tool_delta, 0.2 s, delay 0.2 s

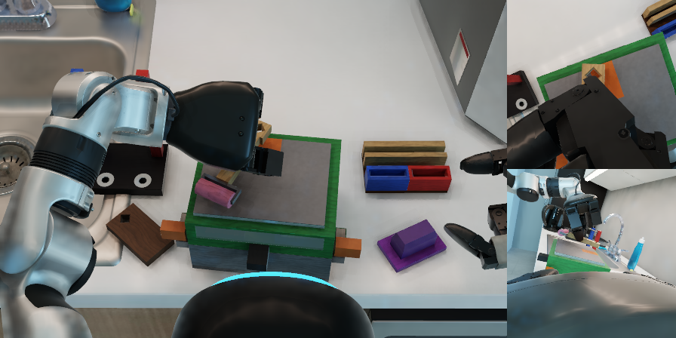R 207 623 421, -95 -9 32, 33 -31 89, 60, tips -44 47 122, -44 116 117, -61 44 48. L -26 624 474, 9 97 24, 89 2 -45, 14, tips 37 79 120, 38 98 115, 60 45 48. Camera 757, -1 81 59, 100 2 0

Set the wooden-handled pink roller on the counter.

R502487515492479476469t501517499i504488499 L498474465505500484486t500500500i500500500
